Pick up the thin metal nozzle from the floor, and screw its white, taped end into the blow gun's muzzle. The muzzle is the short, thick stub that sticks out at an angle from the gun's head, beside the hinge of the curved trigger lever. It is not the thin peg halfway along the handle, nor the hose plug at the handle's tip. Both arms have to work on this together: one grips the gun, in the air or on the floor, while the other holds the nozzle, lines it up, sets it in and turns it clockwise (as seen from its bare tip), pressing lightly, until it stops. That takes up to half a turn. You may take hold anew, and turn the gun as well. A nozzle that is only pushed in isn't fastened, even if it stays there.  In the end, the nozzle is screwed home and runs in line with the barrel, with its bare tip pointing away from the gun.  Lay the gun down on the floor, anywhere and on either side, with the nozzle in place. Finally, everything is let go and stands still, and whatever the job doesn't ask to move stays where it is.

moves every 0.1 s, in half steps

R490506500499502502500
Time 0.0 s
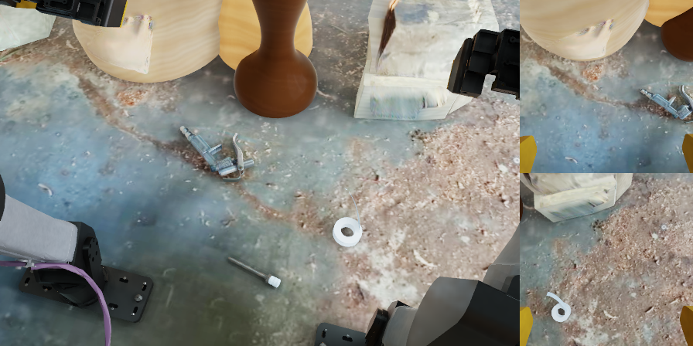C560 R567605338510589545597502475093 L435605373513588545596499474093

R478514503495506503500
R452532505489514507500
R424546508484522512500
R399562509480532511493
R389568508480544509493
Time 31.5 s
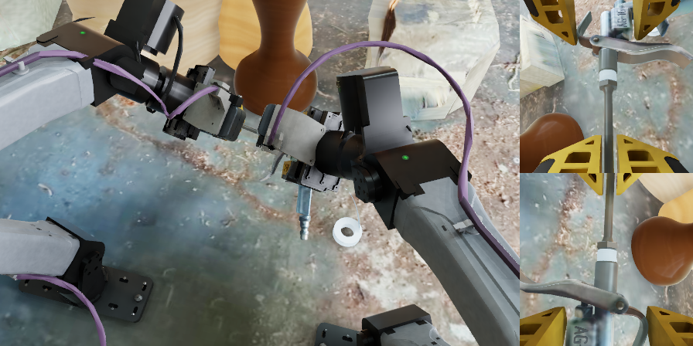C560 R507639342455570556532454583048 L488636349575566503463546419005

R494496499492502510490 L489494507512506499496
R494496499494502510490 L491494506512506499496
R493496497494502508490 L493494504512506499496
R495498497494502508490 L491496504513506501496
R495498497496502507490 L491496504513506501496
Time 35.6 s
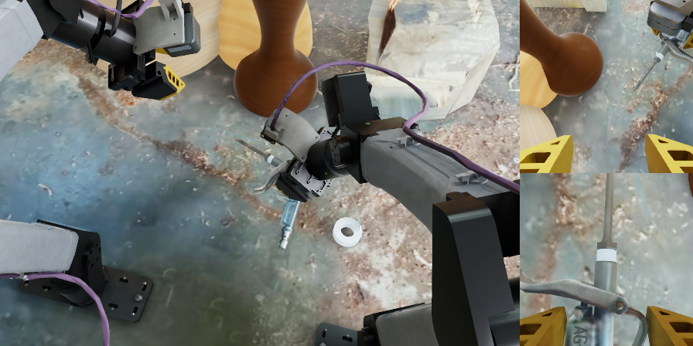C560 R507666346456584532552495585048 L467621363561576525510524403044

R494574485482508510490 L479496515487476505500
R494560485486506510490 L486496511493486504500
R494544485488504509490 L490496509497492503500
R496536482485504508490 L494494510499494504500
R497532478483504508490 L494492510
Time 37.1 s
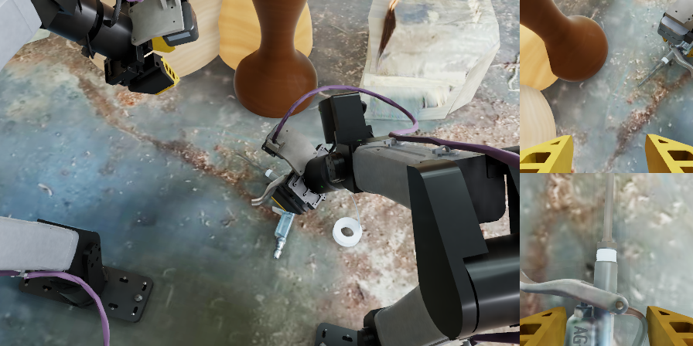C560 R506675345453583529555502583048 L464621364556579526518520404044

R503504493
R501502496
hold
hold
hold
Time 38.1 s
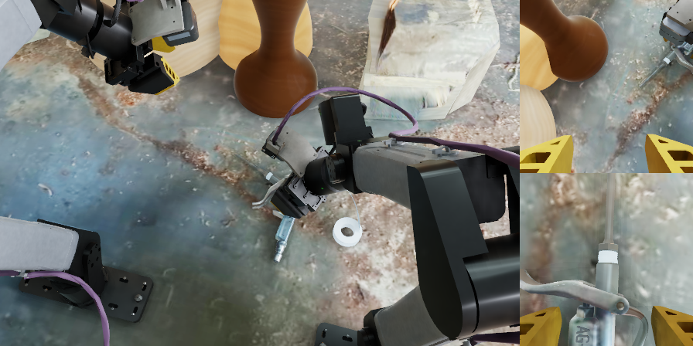C560 R506675344453584528555504583055 L464621364556579526518520404044

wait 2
R504494501
R506488499
R509472496
R513456493
R517420492504498499506
R519392493508496500506
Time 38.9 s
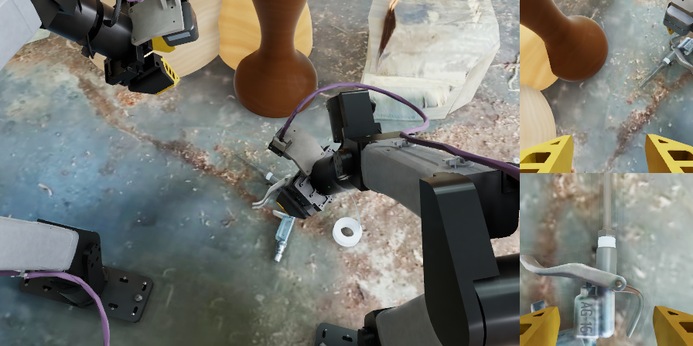C560 R508673342454585526558506581057 L464621364556579526518520404044

R519384491506494501505
R518390481502492500500
R512420474498492499500
R508442473496492499500
R503466477498492499500
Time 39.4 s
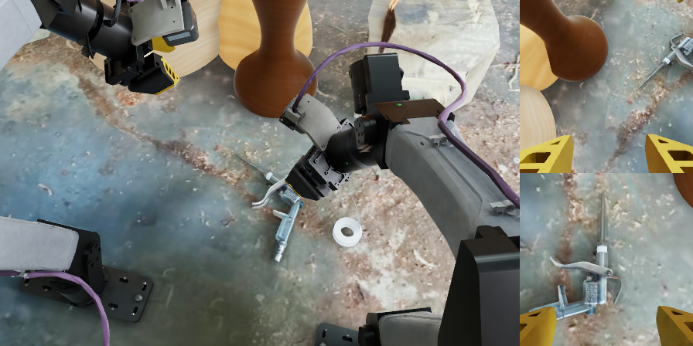C560 R512654342453584528558504582061 L464621364556579526518520404044

R501476485500494498500
R498478492504494499500
R500476498506494501500
R499474502508494500500
R499474502510494500500
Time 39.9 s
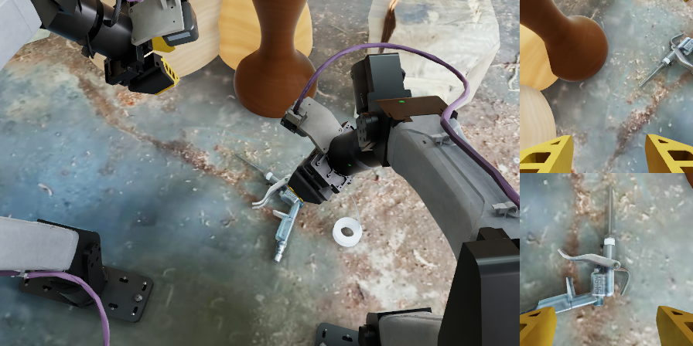C560 R512654340453585526557506582062 L464621364556579526518520404044

R497478505510494500500
R498486500506496501500
R498496500
hold
hold
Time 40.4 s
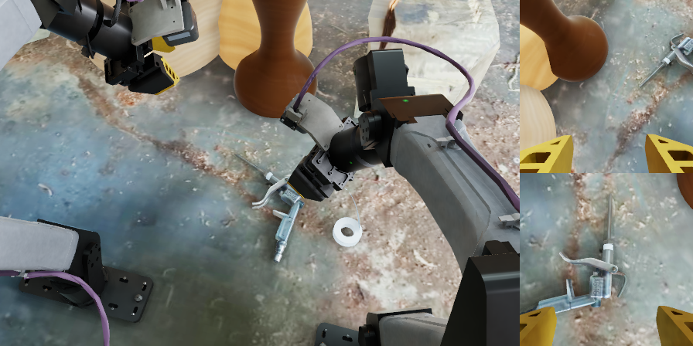C560 R512651340453584528555503583062 L464621364556579526518520404044

hold
hold
hold
hold
hold
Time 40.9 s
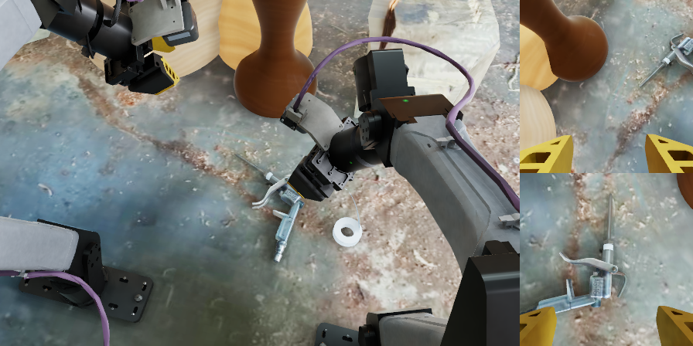C560 R512651340453584528555503583062 L464621364556579526518520404044

hold
hold
hold
hold
hold
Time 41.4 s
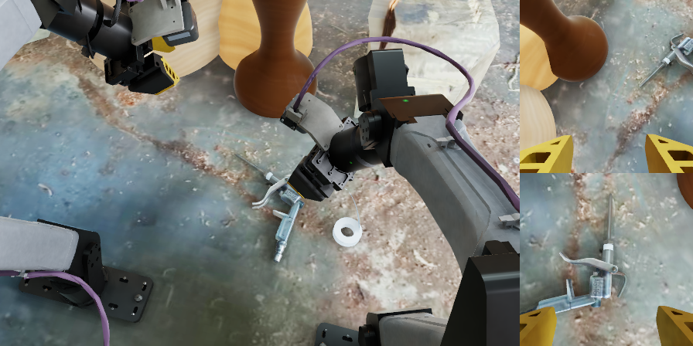C560 R512651340453584528555503583062 L464621364556579526518520404044

done
